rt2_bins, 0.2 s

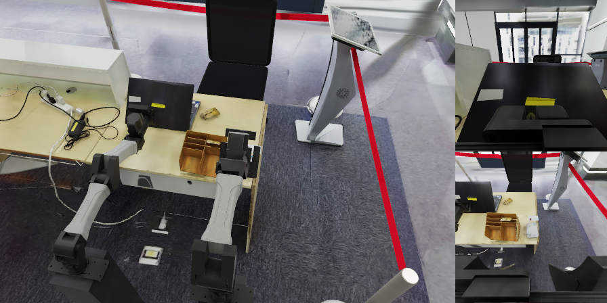R 337 -248 270, 76 0 -65, 0 -100 0, 74. L 775 257 74, 100 1 8, 1 -100 1, 0. Camera -300 -329 1087, 65 12 -75, 18 -98 0

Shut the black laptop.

0 128 128 128 128 128 128 0 129 129 135 128 120 130 255
